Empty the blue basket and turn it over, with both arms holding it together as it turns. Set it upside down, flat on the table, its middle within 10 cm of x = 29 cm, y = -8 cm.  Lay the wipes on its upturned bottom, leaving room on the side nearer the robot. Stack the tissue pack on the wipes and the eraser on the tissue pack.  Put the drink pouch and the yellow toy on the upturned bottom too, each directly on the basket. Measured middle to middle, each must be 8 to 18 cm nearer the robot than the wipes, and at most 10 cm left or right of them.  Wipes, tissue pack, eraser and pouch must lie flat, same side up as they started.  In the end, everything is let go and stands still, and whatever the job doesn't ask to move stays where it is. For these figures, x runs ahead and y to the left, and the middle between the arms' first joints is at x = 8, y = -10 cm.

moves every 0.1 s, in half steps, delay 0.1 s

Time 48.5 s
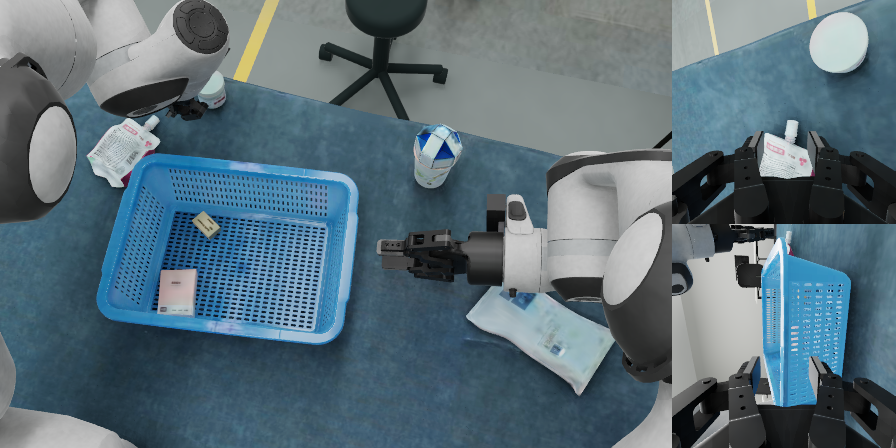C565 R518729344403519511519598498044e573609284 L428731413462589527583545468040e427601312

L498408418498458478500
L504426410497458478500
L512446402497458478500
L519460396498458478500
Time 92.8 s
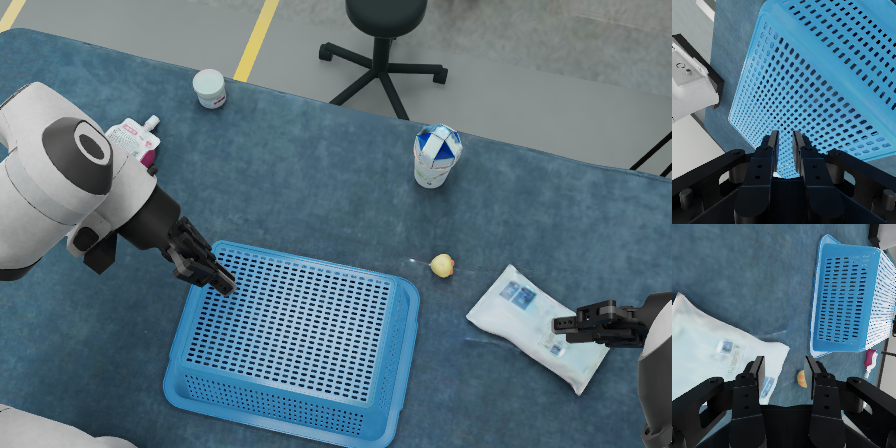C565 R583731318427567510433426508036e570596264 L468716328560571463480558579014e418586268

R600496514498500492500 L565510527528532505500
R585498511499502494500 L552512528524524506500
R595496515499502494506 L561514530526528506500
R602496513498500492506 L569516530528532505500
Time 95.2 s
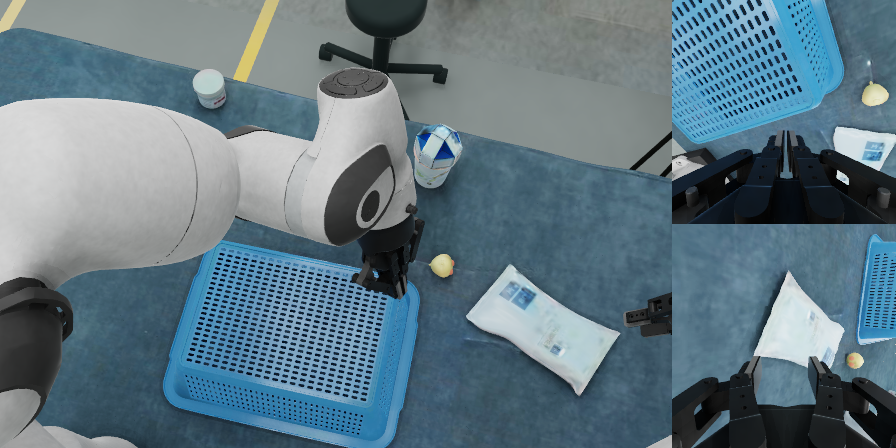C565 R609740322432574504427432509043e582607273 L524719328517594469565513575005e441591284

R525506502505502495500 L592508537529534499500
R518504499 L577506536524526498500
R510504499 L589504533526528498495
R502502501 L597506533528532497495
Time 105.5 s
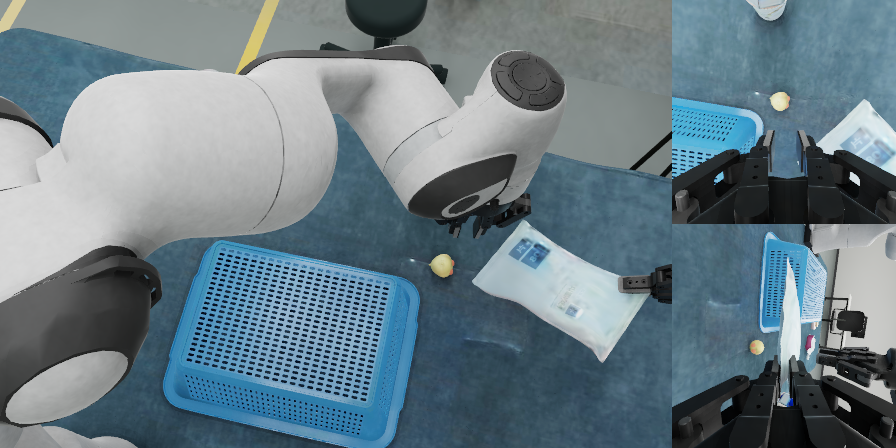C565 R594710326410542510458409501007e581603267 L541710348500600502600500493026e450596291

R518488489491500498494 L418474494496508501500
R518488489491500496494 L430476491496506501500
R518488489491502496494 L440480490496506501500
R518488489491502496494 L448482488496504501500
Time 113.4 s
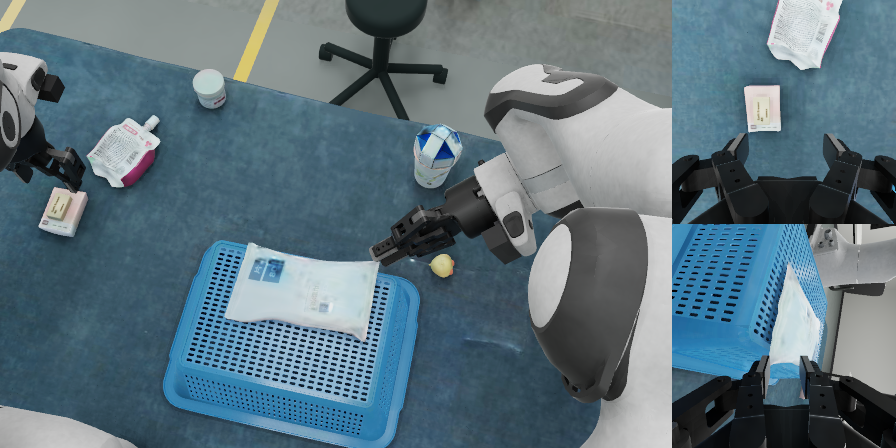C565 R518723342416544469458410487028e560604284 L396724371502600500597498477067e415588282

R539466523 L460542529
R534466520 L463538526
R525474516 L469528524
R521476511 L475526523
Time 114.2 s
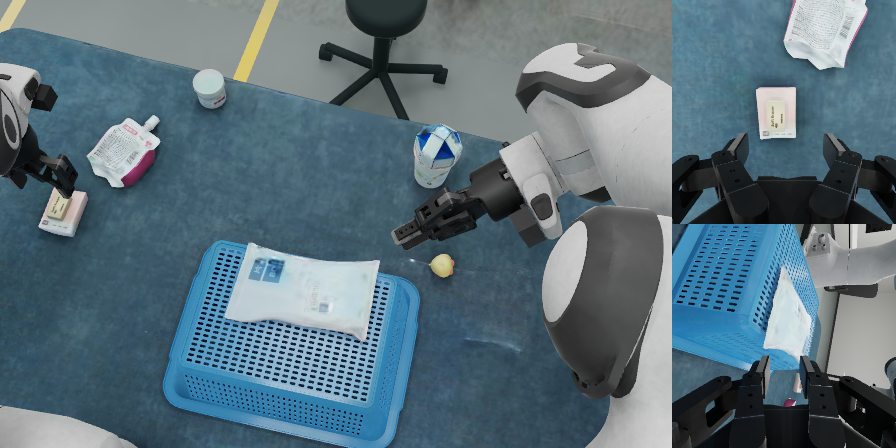C565 R524717345416543468460410485028e561604283 L392731372502600499597498477067e416590290

R518470506 L486526520
R518472506 L489524521
R516478504 L489520521
R513484503 L491514521
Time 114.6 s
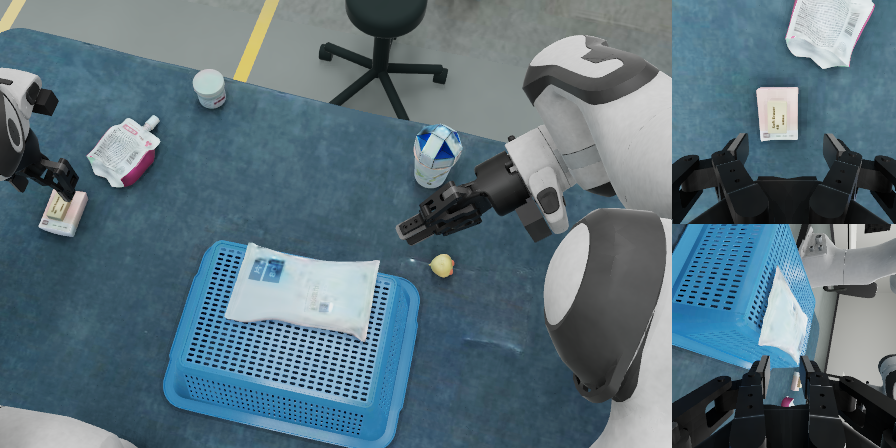C565 R525714346416543468460410485028e561603283 L391734372502600499597498477067e416591292

R511488501 L491510521
R509488502 L491508523
R507490502 L491508523
R502492501 L491508521
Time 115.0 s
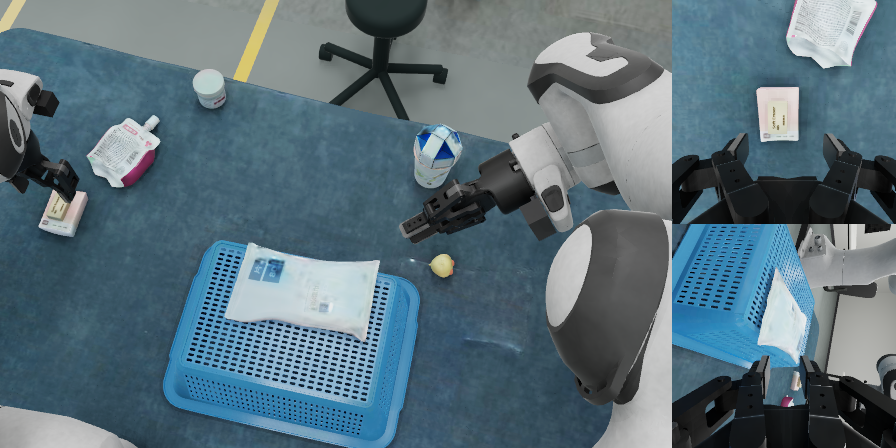C565 R527713346416543468460410485028e561603282 L391734372502600499597498477067e417591293

R500494502 L491508521
R500496500 L491508521
L491508521
L491508521
R498496500 L491508521
R498496500 L492508518
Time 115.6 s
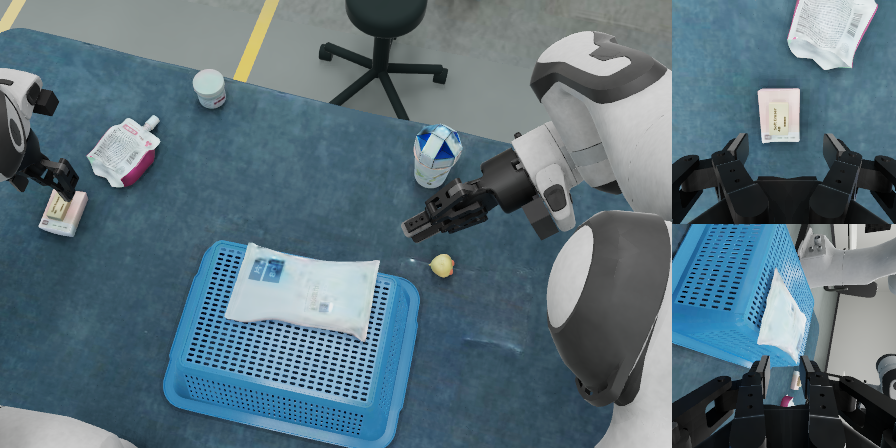C565 R527713346416543468460410485028e562603282 L391734373501600500597499477067e417591294

R498496500 L495508514
L500506506
hold
hold
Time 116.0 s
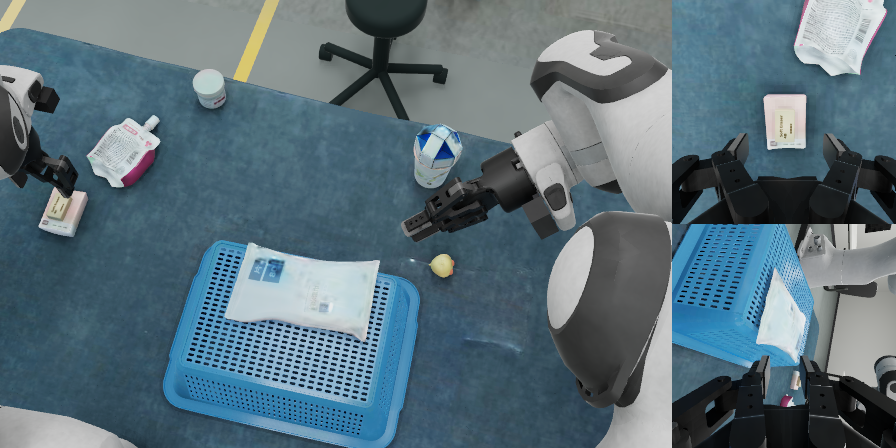C565 R527712346416543468459410485028e562603282 L390735374500600500597500477067e417592296

L502496500
L502496500
L502496500
L504496499
L504496499
L504496499
L504496499
L504496499
L503496497
R502504501504496499500 L501526496500496500500
R506504500510490498500 L499556494500492500500
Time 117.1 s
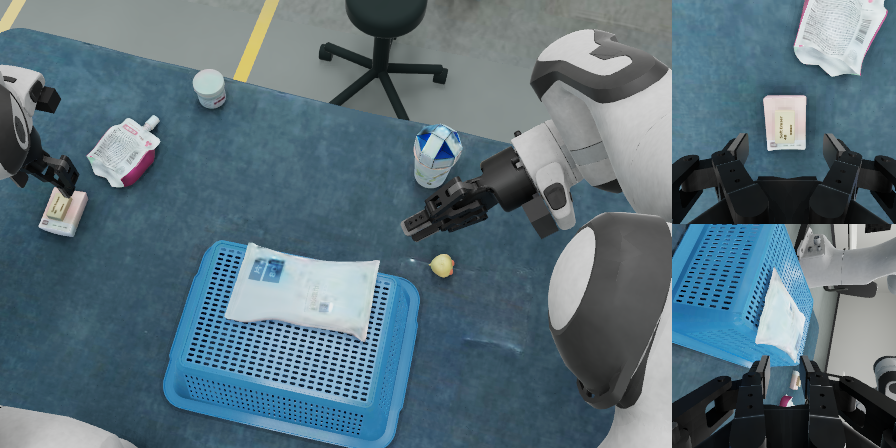C565 R527712346416543468459410485028e562603282 L390735375500600500597500477067e418593298

R505504503510490498500 L498556492500494500500
R508504506514486499500 L498578490
R508506508518482499500 L494588491
R508506508518484499500 L492576494
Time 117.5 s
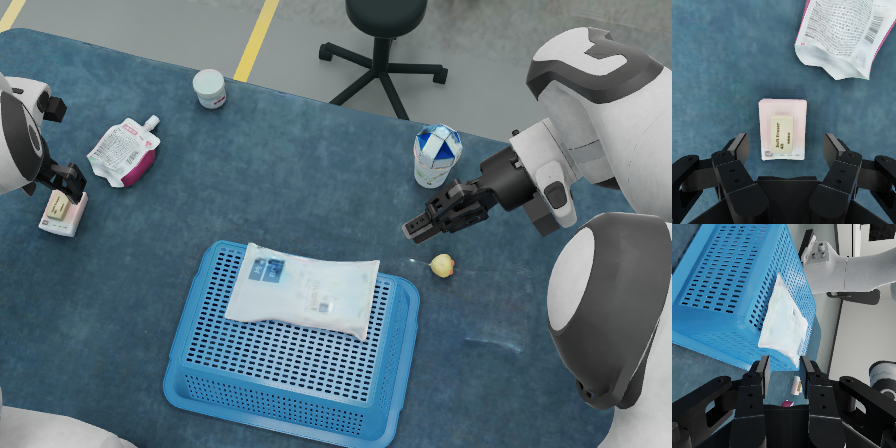C565 R527713345418546465459411480028e561603282 L391744374501600501598500480067e419595304

R509508510523480500500 L490564494
R511510510525476500500 L490550501
R511512512529472499505 L491536504
R512512514531472498505 L491526506
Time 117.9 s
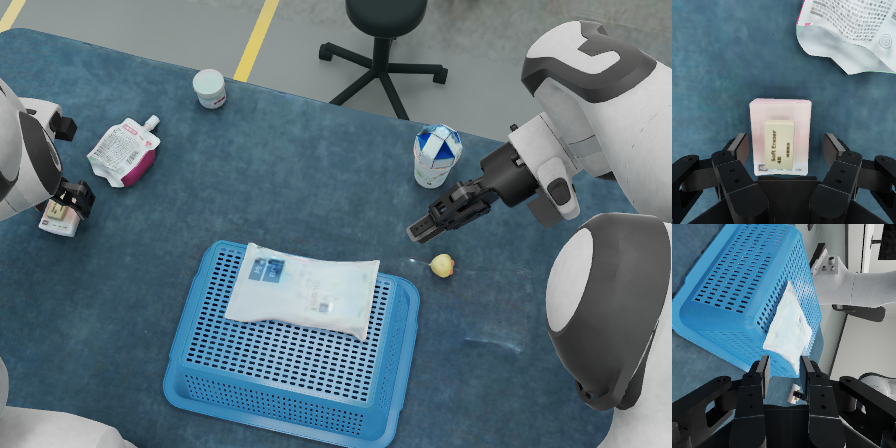C565 R529713345422550461461414468028e561603282 L391753373500600500598500480067e419599311

R510514514531470498507 L491516506
R510516514530470497500 L493508504
R510516514530470497500 L493504504
R510516514530470497500 L495502503
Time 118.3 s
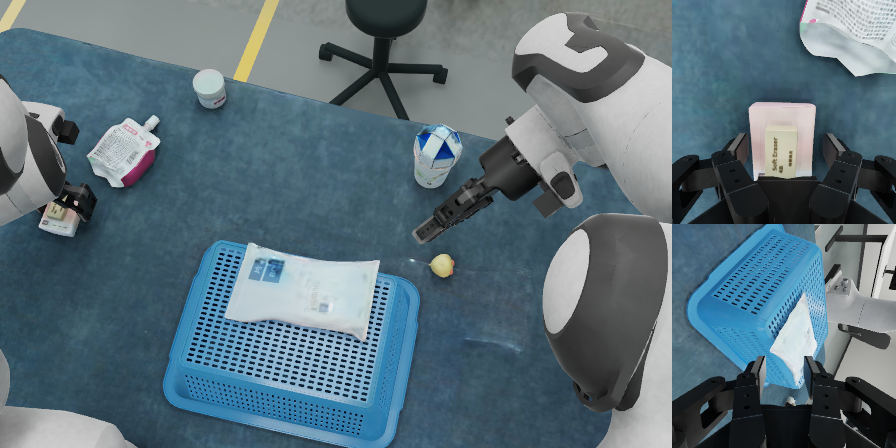C565 R531714346429556457465419454035e560602282 L390755374500600500598500480067e419601313

R510514514532470496500 L495502503500500500460
R512514514532468496500 L494502501500500500460
R512512514532468496500 L494502501500500500460
R510510514532468496500 L494502501500500500460
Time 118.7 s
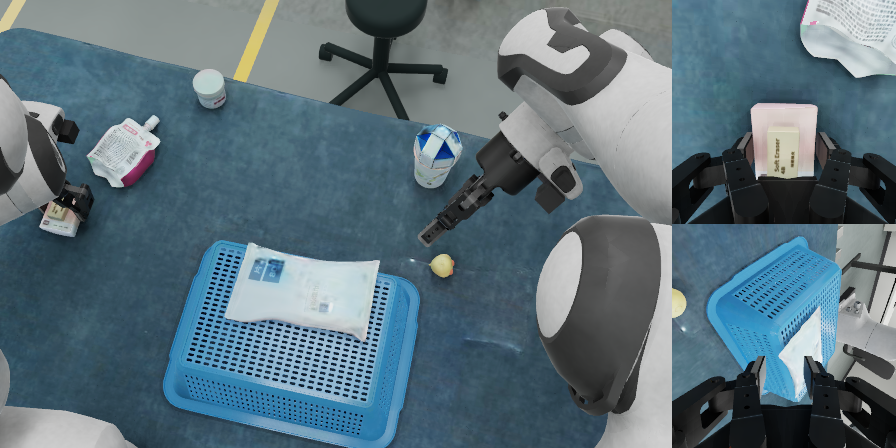C565 R533716346436562455471426439035e559602282 L390755374500600500598500480048e419601313

R509510512531468498506 L496502499500500500460
R509510512531468498506 L496502499500500500460
R509512510531470498505 L496472499500500500460
R509512510530470497500 L496442499
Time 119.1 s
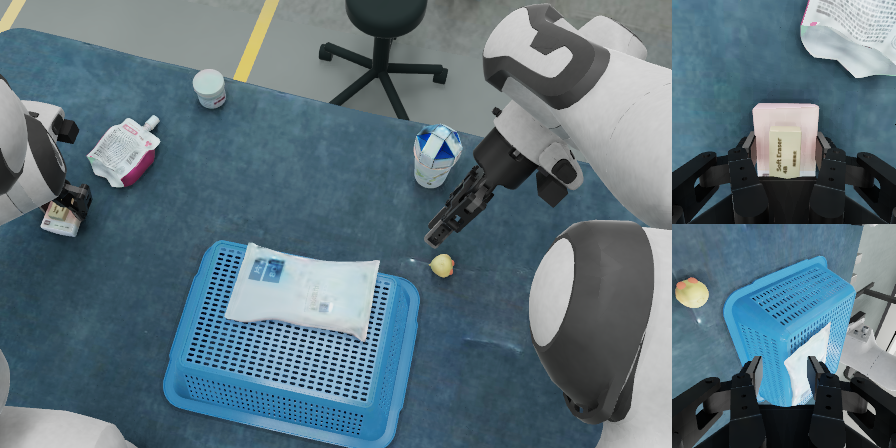C565 R535717347444569455479435427041e558601281 L390754374500600500598500480048e419600312

R506510507524476498500 L496440499
R502510501522478498500 L501416496
R502510500520480499500 L509402487497496497490
R504512499522478497500 L512390483497494497490
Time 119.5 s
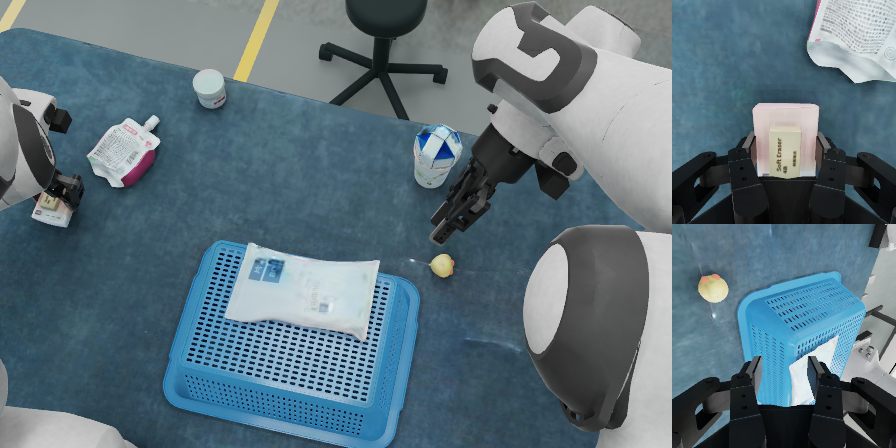C565 R536717349449574456486442420041e557600280 L388747376498600501597502478048e418597307

R501510498518482498500 L515410478497494497490
R501510498518482498500 L529412468497498497490
R501510498520480499500 L541414459495502497490
R504510499520480499500 L548418455495504497490
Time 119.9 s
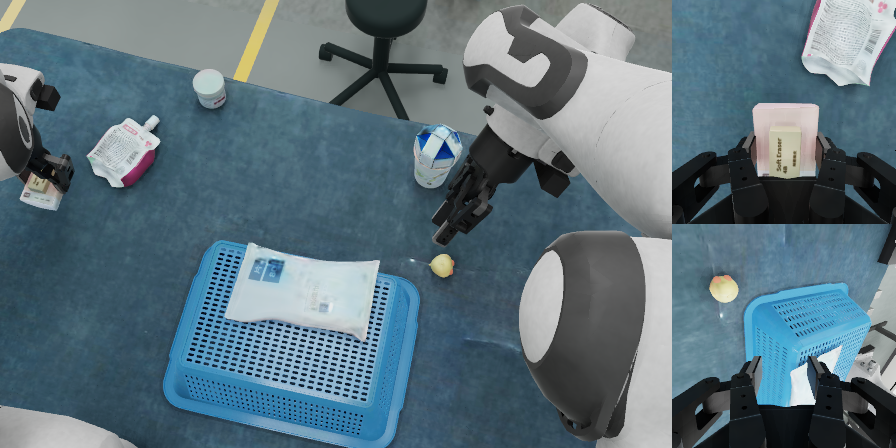C565 R537718349453577457491447415041e556599279 L390735377499600502597502477048e417592296

R504510499522476498500 L563426449495516497490
R506510499524474498500 L576434442495528497490
R503510497522478497500 L566452444496526499490
R501508498522478497506 L574466442498528499490
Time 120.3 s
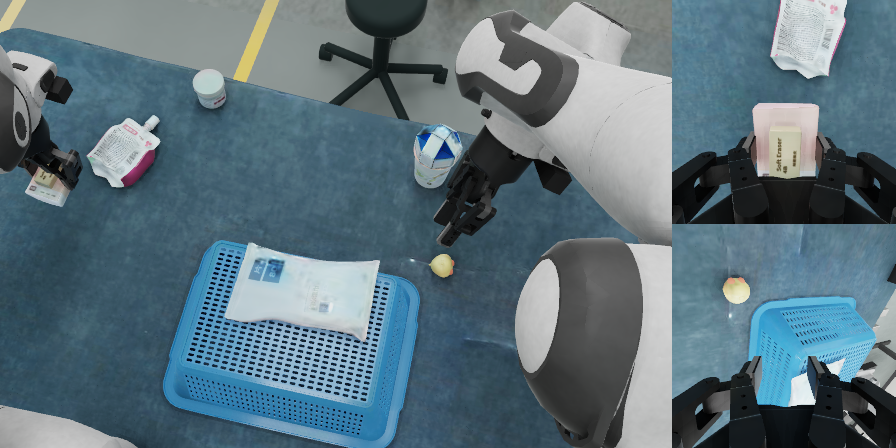C565 R538719349458581459499455411041e555598277 L398726373499600501594501465048e416589285

R503508497522476497506 L579474439498532499490
R503508497522476497500 L579480439496532499490
R503508497522476498500 L585480435496536499490
R503508497522476498500 L587480437496538499490
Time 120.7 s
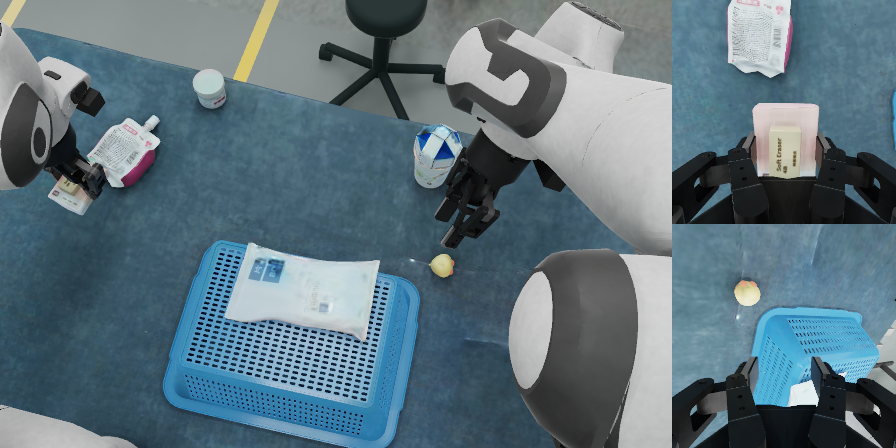C565 R539719350463585462507462408047e553597275 L410724369500600501587501451048e416587278

R503508497522478498500 L579480439496536501490
R503508497522476497500 L581478438498538500490
R503508497522476497500 L581478436498540500490
R501508498520476497500 L575480438498538500490
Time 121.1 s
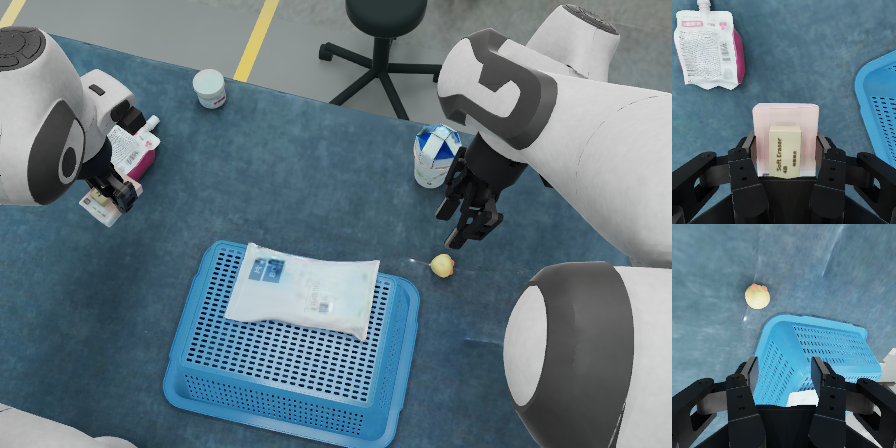C565 R540720350467588466515470406047e552595273 L423722363500600501577501436048e416587272

R501508498522476497500 L577480437496538501490
R503508497522476497500 L577480437496540501490
R503508497522476497500 L572480441497538503490
R503506495522476497505 L574480440499538502490
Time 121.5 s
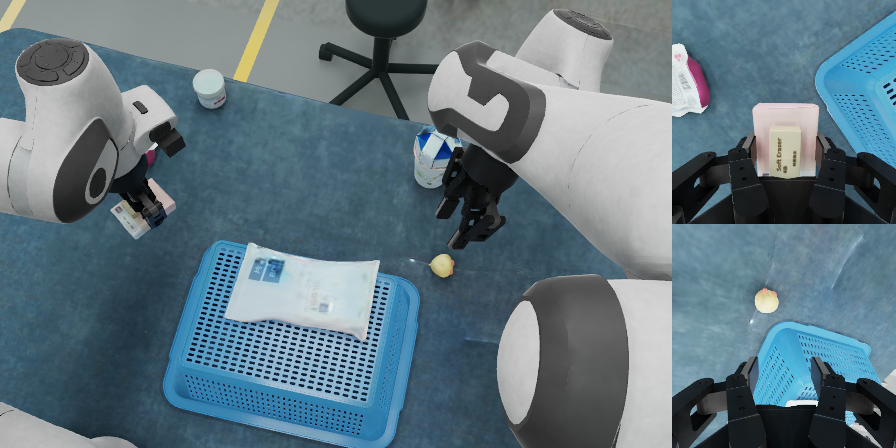C565 R541721350471591471523477405047e551594271 L436721358501600501563500423048e415587266

R503506495522474497505 L576480440499538502490
R503506495520476497500 L570482441497536503490
R503506497520476497500 L572482441497538503490
R503506497522476497500 L572482441496538501490
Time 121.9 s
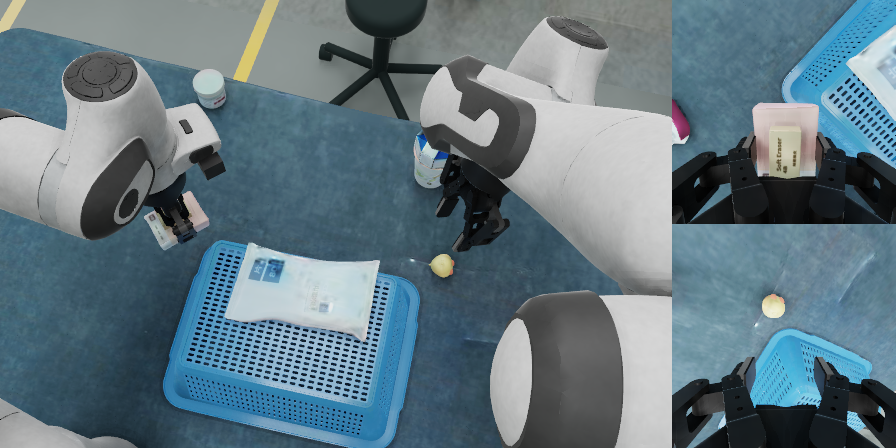C565 R541721351475594476532484407052e549593268 L448719352500600501548501412048e414587263

R503506497522476497500 L568484444496536501490
R503506497522476497500 L570484443496536501490
R503506497520476497500 L574484442496538501490
R503506497520476497500 L568484444496536501490
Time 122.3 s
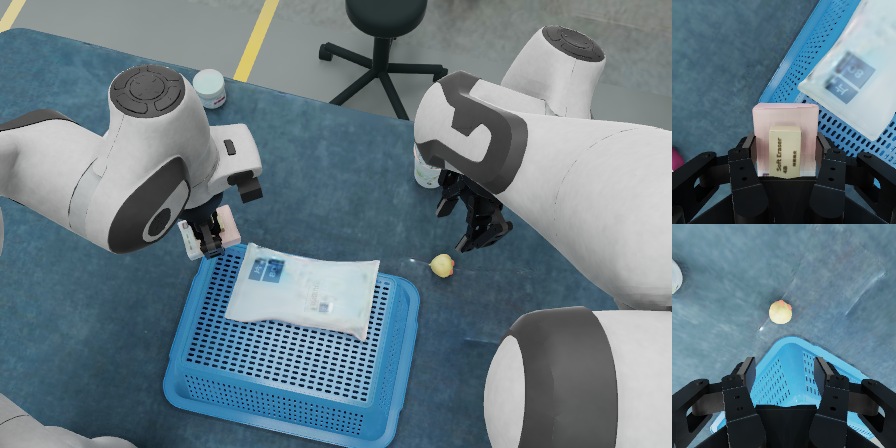C565 R542722351478596482540492409052e548592266 L461717347500600502530501405048e414587262

R508516498516480498500 L571484445496536501490
R515526500514482499500 L573482446496538501490
R516532500512486497500 L568482450497536503490
R517538502510488498500 L565482455497534503490
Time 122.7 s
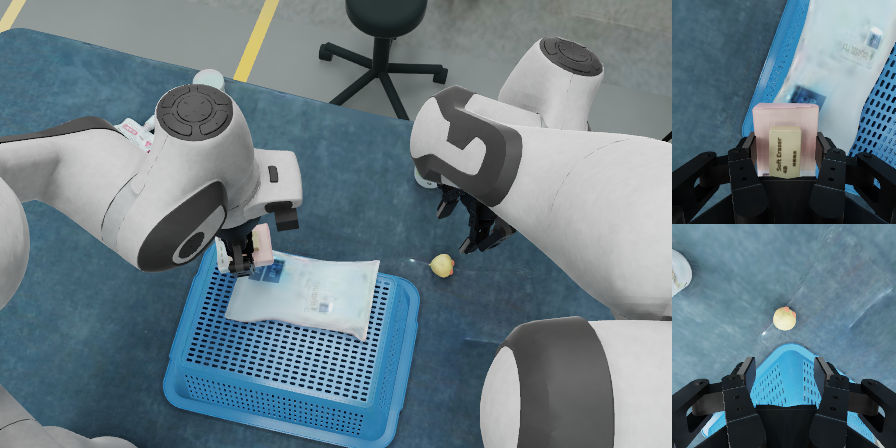C565 R543724351480597486547497412052e548592265 L473716340501600502511502401048e414587262

R515540502508490500500 L558482459497530503490
R516540504506492500500 L549486465495526503490
R514538505504492501500 L540488469495522503490
R514532507504494501500 L529492476495518503490
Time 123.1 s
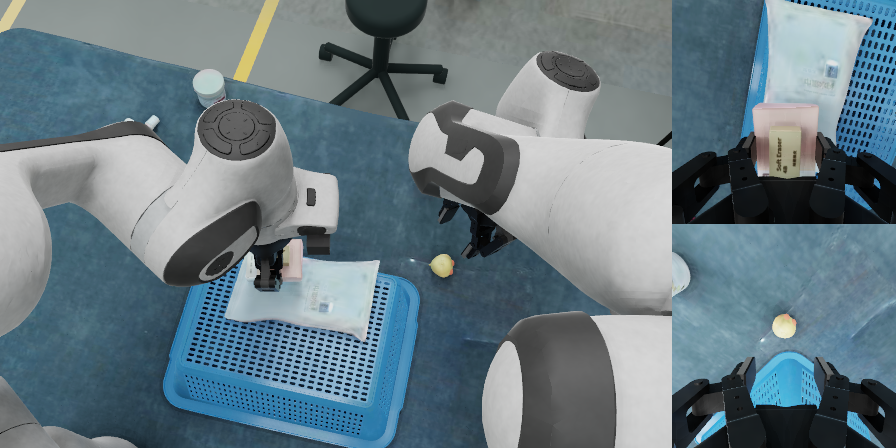C565 R544728351481597488548498413052e548592266 L483714336502600502497502400048e414587262

R512532505504494501500 L524496480495516505490
R510532506504494501500 L518496481495512505490
R509532504504494501500 L515498484495510505490
R509532504 L513498484495510505490
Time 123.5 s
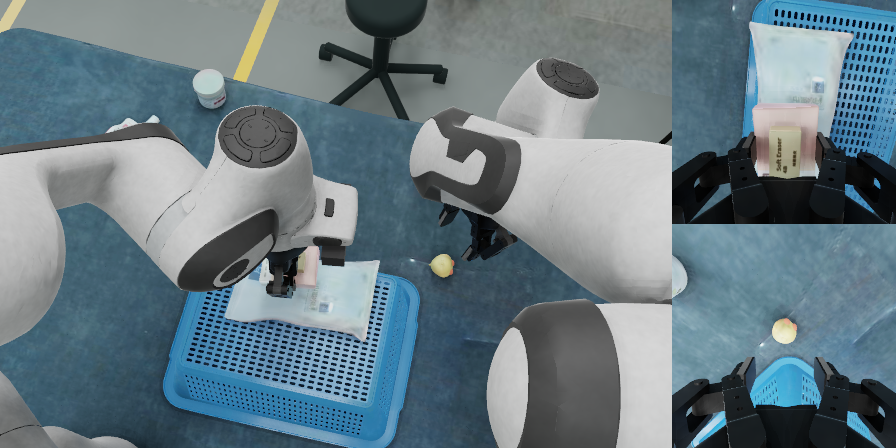C565 R545730351481597488549499413052e549593268 L487713334502600502490503401048e415587263

R509532504 L513496484495510505490
R509530504 L513496484495508505490
R509528504 L511496485495508505490
R509524504 L503498487495504505490
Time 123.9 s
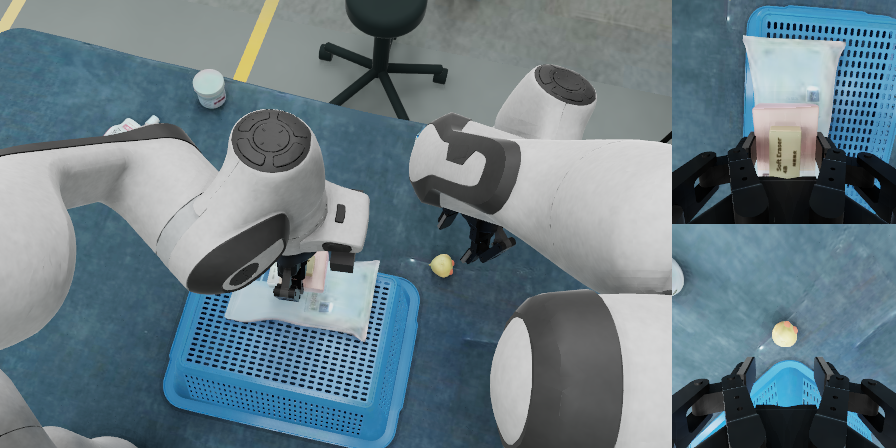C565 R545732351481597488549499413052e550593269 L490713333502600502486503401048e416587264

R509520504 L497498488495502503490
R509516504 L494498491495502503490
R509514504 L494498491495500503490
R507514502 L492498492495500505490
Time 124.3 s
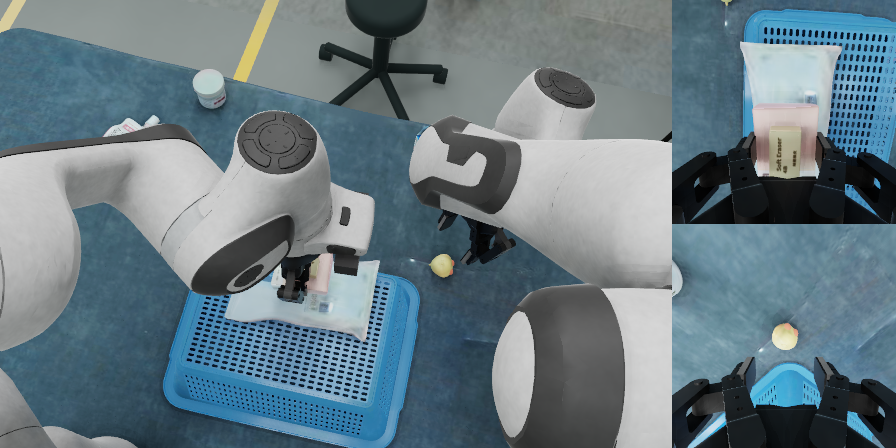C565 R545733351481597488550500413052e550594270 L490713332502600502485502401048e416587264

R505512503 L492498492495500505490
R503510503 L492498492495500505490
R503510503 L492498494495500505490
R503508503 L494498493495500505490
R503508503 L494498493495500505490
R503508503 L492498494495500505490
R503508503 L492498492495500505490
R503508503 L492498492495500505490
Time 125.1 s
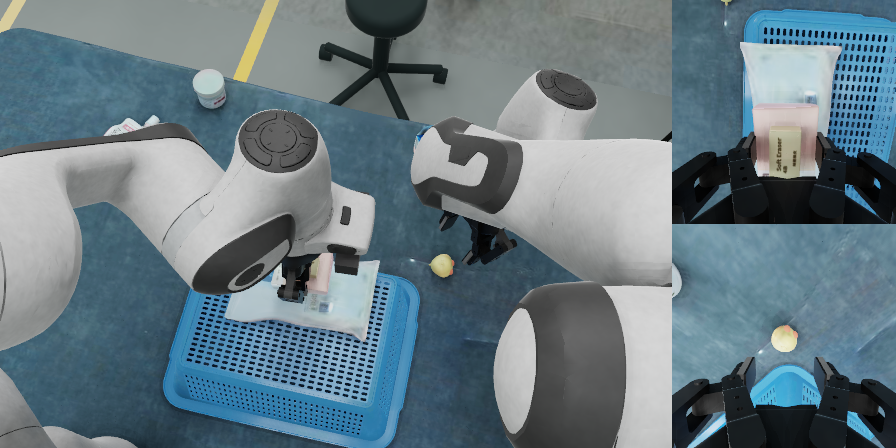C565 R545734351481597489550500413052e550594270 L490713332502600502485502401049e416586264

R502508501 L492498492495500503490
R500508502 L492498492
R498504500 L492498492
L492498494
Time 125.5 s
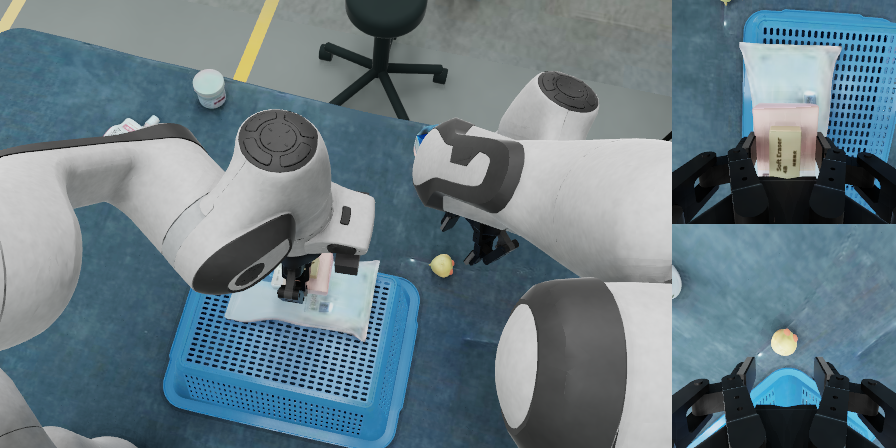C565 R546735351481598489551500414052e551594271 L490713332502600502485502401049e416586264

L492498494
L494498493
L495498495
L495498495
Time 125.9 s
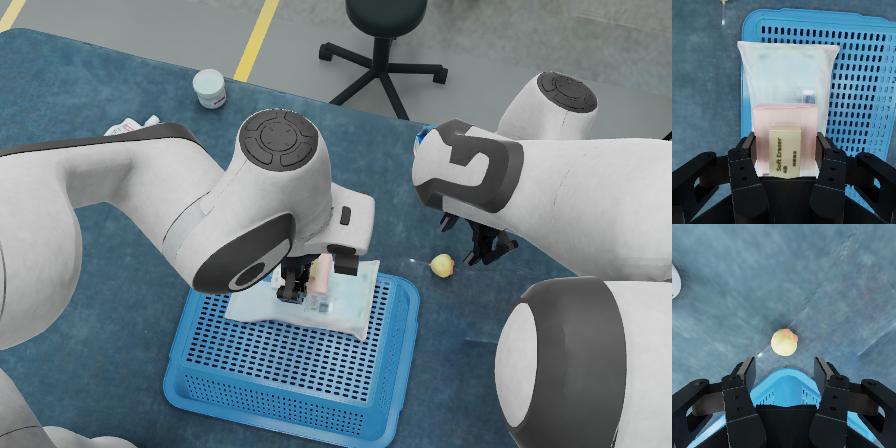C565 R546735351481598489551500414052e551594271 L490713332501600501485501401049e416586264

L495498495
L495498495
L495498495
L495498497
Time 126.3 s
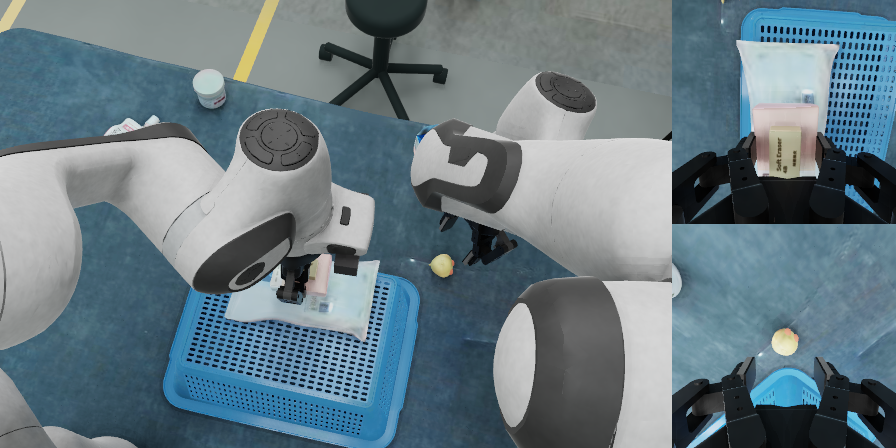C565 R546735351481598489551500414052e551594271 L490713332501600500485500401049e416586264

L498498499
hold
hold
hold
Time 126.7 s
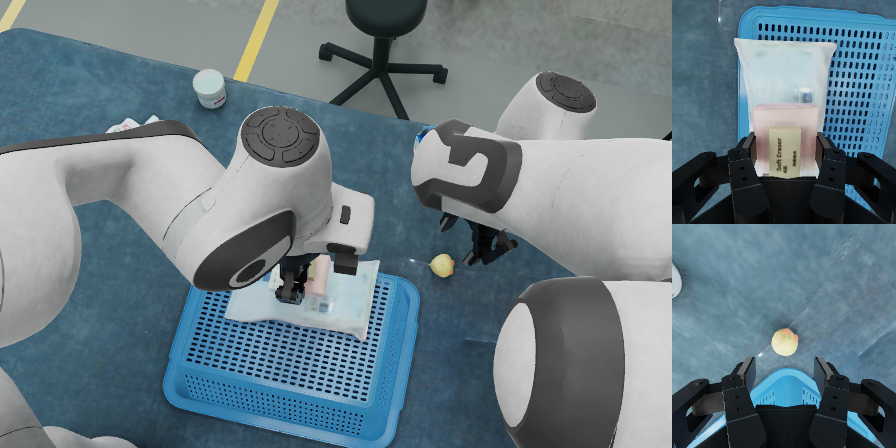C565 R546735351481598489551500414052e551595271 L489713331500600499485499401049e416586264

hold
R495530497 L500522500
R493558496 L500546500
R492558494 L500546500
R489576490 L502550501
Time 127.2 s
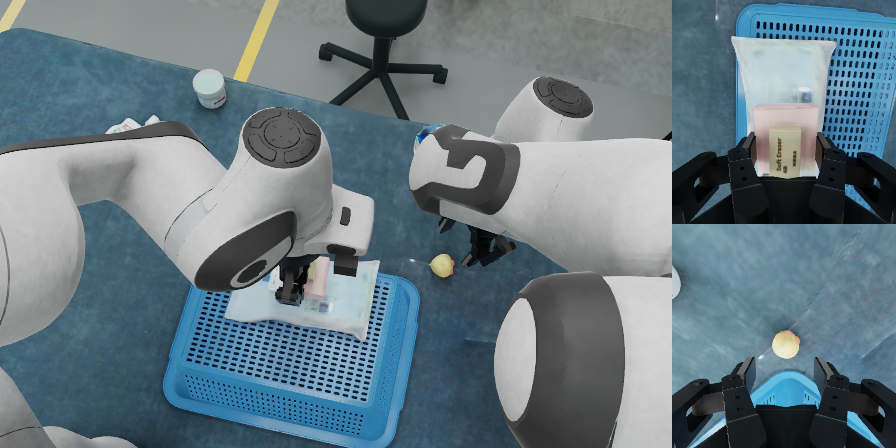C565 R545739351481598490551501414052e551596274 L489716331499600498485498401049e418586266

R487586491 L503548503
R490572494 L503538503
R491562496 L503530503
R491550498 L502526501505500497490
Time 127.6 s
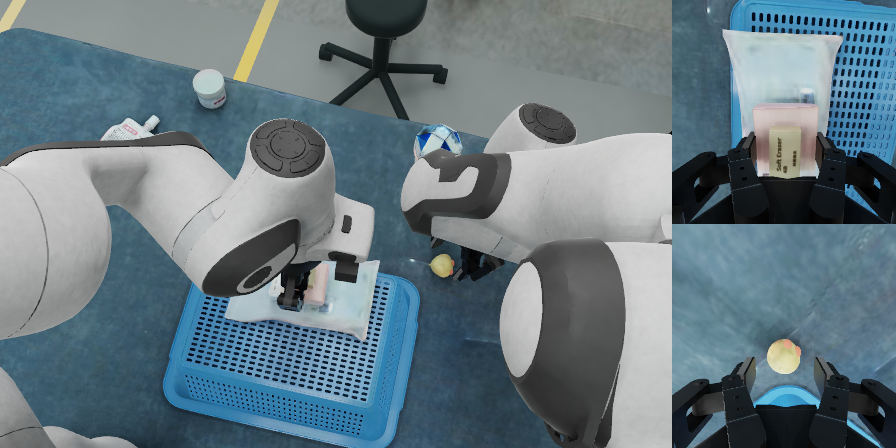C565 R543749349481598489551501414052e553600280 L489721331498600498485497401049e421586269

R494536501 L504518501505500497516
R497528503 L502514501505500497516
R497518505 L502512501505500497516
R499510504 L503510503505500495510
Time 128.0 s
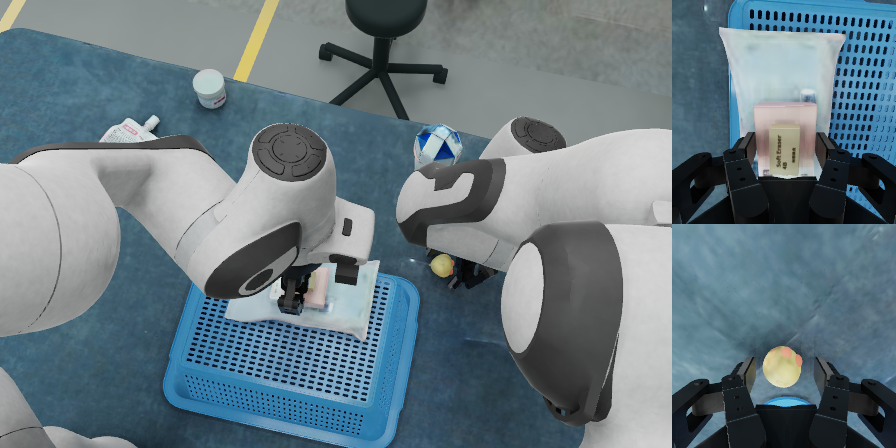C565 R543754349481598489552501414052e554602283 L489722331498600498484497401062e422586270

R500506506 L501488504505500495500
R500504506 L500466506505500497500
R500504506 L491450515505496497500
R500504506 L483436521503494497500
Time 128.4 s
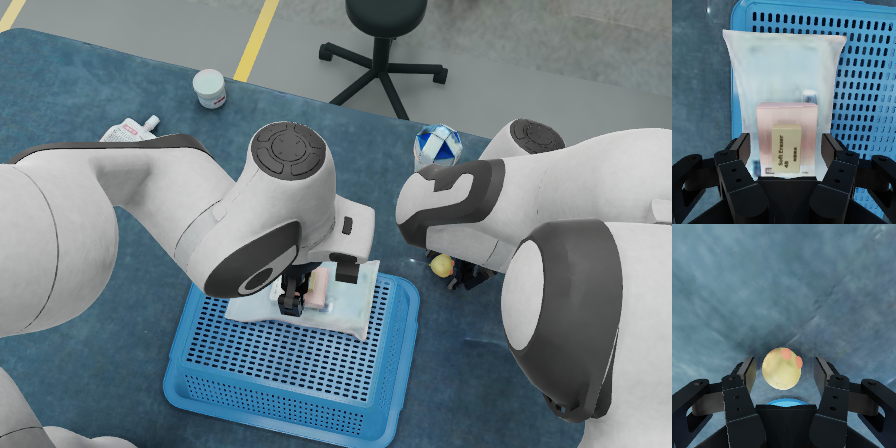C565 R543754349481598489552501414052e554602283 L490720332499600498485498401064e421586269

R500504506498502499460 L468434535503488497500
R500504506498502499460 L456438546504482499500
R500504506498504499460 L441460560504474501500
R499504504498504500461 L431480571504470501500
